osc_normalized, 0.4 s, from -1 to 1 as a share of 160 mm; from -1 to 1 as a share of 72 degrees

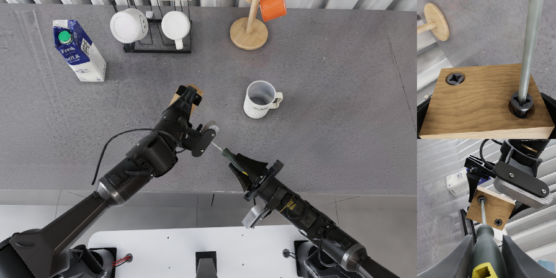R 216 -80 171, 67 74 3, 27 -27 92, 27. L 357 48 182, 74 -17 -65, -51 49 -70, 88. Camera 66 1 789, 33 -2 -94, -3 -100 1

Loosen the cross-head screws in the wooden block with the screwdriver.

[0.009, -0.008, -0.004, 0.076, 0.087, 0.008, 1.00, 0.055, 0.131, -0.005, 0.001, 0.001, 0.042, 0.05]
